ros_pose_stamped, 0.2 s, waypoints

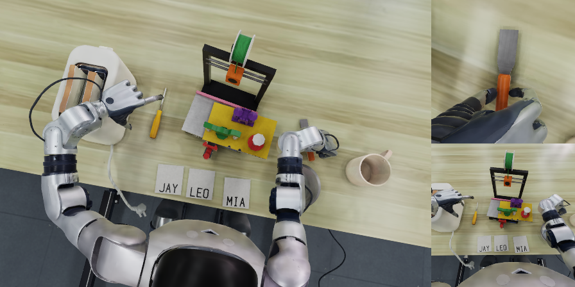R 322 -246 22, -3 25 -97, 32 -92 -24, 16, tips -5 80 132, -3 110 131, -11 81 86, -26 81 86, -39 85 77. L 296 222 144, -1 -24 -97, 79 -60 14, 91, tips -8 43 135, -11 156 125, 12 82 88, 27 82 88, 40 86 80. Camera 132 14 819, 17 1 -98, 19 -98 2
right_pose: {position: {x: 0.3217, y: -0.2459, z: 0.0216}, orientation: {x: -0.979, y: -0.162, z: -0.007, w: 0.125}}
right_gripper: {position: 0.0158}
right_thumb: {thumb_x: -0.0054, thumb_y: 0.0802, thumb_z: 0.1321}
right_index: {index_x: -0.0029, index_y: 0.1099, index_z: 0.1308}
right_middle: {middle_x: -0.0115, middle_y: 0.0806, middle_z: 0.0864}
right_ring: {ring_x: -0.0264, ring_y: 0.0814, ring_z: 0.0858}
right_little: {little_x: -0.0393, little_y: 0.0848, little_z: 0.0767}
left_pose: {position: {x: 0.2959, y: 0.2222, z: 0.1436}, orientation: {x: 0.893, y: 0.434, z: -0.055, w: 0.107}}
left_gripper: {position: 0.0910}
left_thumb: {thumb_x: -0.0081, thumb_y: 0.0433, thumb_z: 0.1351}
left_index: {index_x: -0.0109, index_y: 0.1565, index_z: 0.1249}
left_middle: {middle_x: 0.0117, middle_y: 0.0818, middle_z: 0.0881}
left_ring: {ring_x: 0.0268, ring_y: 0.0820, ring_z: 0.0882}
left_little: {little_x: 0.0401, little_y: 0.0859, little_z: 0.0795}

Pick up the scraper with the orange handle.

right_pose: {position: {x: 0.3206, y: -0.2475, z: 0.0203}, orientation: {x: -0.988, y: -0.104, z: -0.012, w: 0.111}}
right_gripper: {position: 0.0000}
right_index: {index_x: -0.0029, index_y: 0.1098, index_z: 0.1308}
left_pose: {position: {x: 0.2959, y: 0.2223, z: 0.1435}, orientation: {x: 0.893, y: 0.435, z: -0.055, w: 0.107}}
